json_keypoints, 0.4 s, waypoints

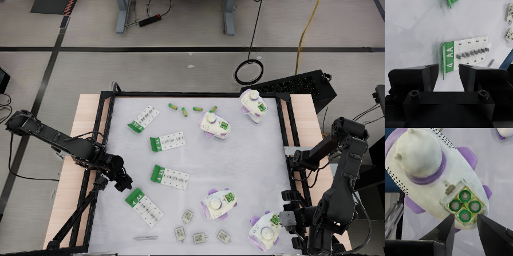R -239 -308 160, -2 34 -94, 100 7 0, 20. L -107 276 81, -38 -42 -83, -55 -61 56, 29. Camera -287 16 1031, 42 0 -91, 1 -100 1
{"right": {"points": [-237.0, -348.4, 272.6, -259.5, -309.5, 159.5, -219.3, -306.7, 159.6]}, "left": {"points": [-61.8, 326.3, 180.6, -120.6, 261.0, 95.3, -93.5, 291.2, 67.6]}}

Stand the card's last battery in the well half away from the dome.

{"right": {"points": [-235.5, -362.7, 317.8, -257.0, -323.2, 204.9, -218.5, -320.8, 205.0]}, "left": {"points": [-57.4, 332.1, 214.4, -117.1, 265.7, 130.1, -88.2, 297.5, 100.6]}}
